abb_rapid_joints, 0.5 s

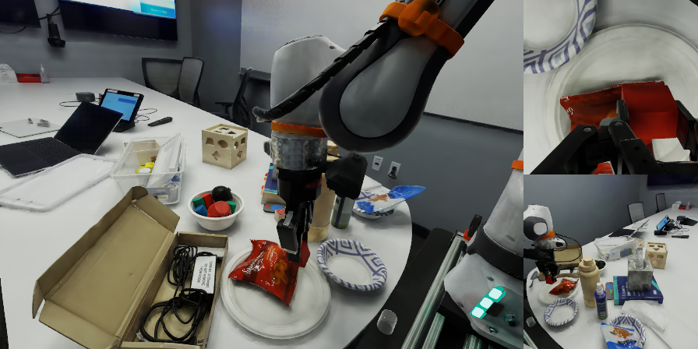R joints 4 -4 34 -157 11 147 8, 276 229 118, -15 -2 -99, -34 94 4, 40. Camera 81 547 444, 62 -65 -44, -69 -72 8
MoveAbsJ [4.3,-3.7,34.3,-157.3,11.1,147.3,8.2], vmax, fine, tool0;
g_MoveTo 39.5;

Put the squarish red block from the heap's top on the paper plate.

MoveAbsJ [4.6,5.3,32.9,-161.7,1.3,160.4,8.4], vmax, fine, tool0;
g_MoveTo 0.2;
